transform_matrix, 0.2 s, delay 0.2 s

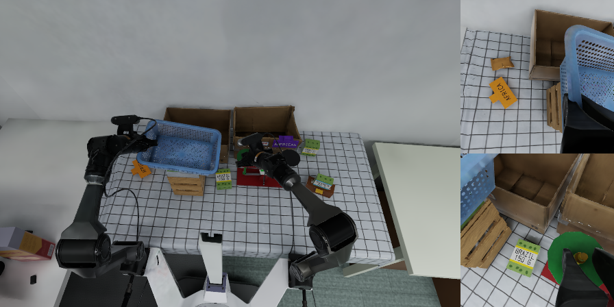R 375 -81 205, 60 35 -72, 50 -87 0, 27. L 332 279 302, 62 -13 -78, 1 -98 18, 5. Camera -155 -40 1026, 54 3 -84, 7 -100 2
right matrix: 0.628 0.500 0.596 0.375 0.362 -0.866 0.346 -0.081 0.689 -0.002 -0.725 0.205; gripper: 0.027
left matrix: 0.787 0.012 0.617 0.332 0.119 -0.984 -0.132 0.279 0.605 0.178 -0.776 0.302; gripper: 0.005

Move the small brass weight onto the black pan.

right matrix: 0.620 0.497 0.607 0.377 0.357 -0.868 0.345 -0.081 0.698 0.003 -0.716 0.205; gripper: 0.026
left matrix: 0.787 0.011 0.617 0.332 0.118 -0.984 -0.133 0.279 0.606 0.177 -0.776 0.302; gripper: 0.000
